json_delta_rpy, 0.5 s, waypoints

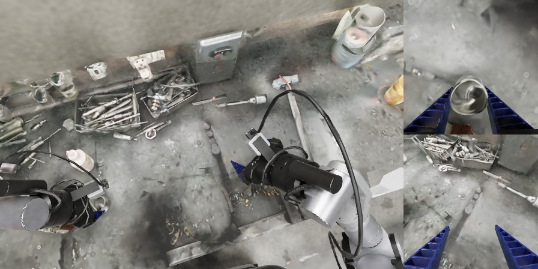R 391 -151 143, 61 42 -67, 58 -82 1, 79. L 346 295 28, 12 -36 -92, -95 -31 0, 52. Camera 197 5 885, 34 -7 -94, -19 -98 0

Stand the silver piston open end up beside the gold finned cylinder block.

{"right": {"rotation": {"roll": 0.0, "pitch": 0.0, "yaw": 0.1}}, "left": {"position": {"x": -0.1, "y": 0.7, "z": -2.0}, "rotation": {"roll": 0.0, "pitch": 0.2, "yaw": 0.2}, "grip": 0.11}}
